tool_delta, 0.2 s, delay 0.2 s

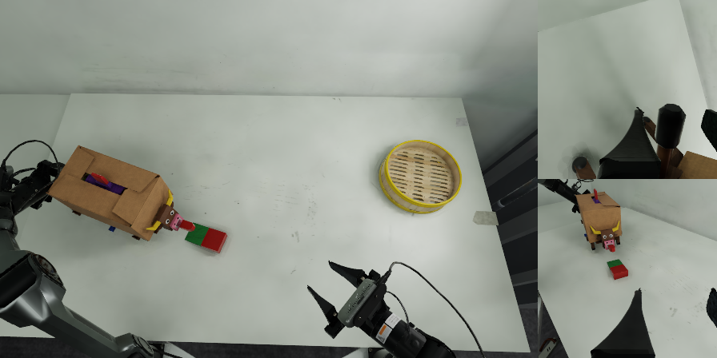R 99 684 100, -68 35 64, 69 0 73, 60. L -612 840 411, 3 67 74, 46 -67 59, 57. Camera 943, -1 91 43, 100 2 0

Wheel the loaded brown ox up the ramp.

R500500500500500500499 L498498503500500499457
